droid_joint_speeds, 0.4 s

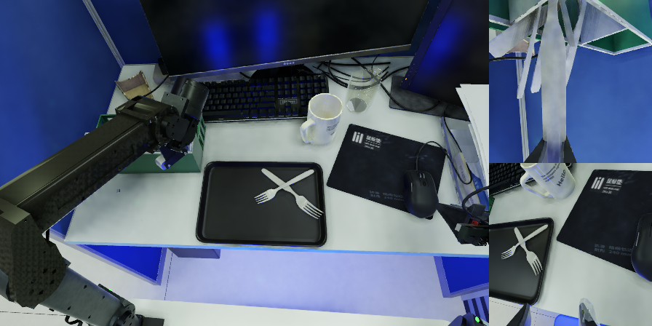R joints -32 42 43 -61 -50 -17, 209 -278 204, 65 47 -59, 17 -86 -49, 30. L joints -21 94 75 -43 -59 125, 395 309 200, 50 71 -50, -78 62 10, 9. Camera -2 3 723, 49 11 -87, 7 -99 -9

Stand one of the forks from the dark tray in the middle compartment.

[0.00, 0.00, 0.00, 0.00, 0.00, 0.00, 0.66, 0.00, 0.00, 0.00, 0.01, 0.00, 0.00, 0.98]
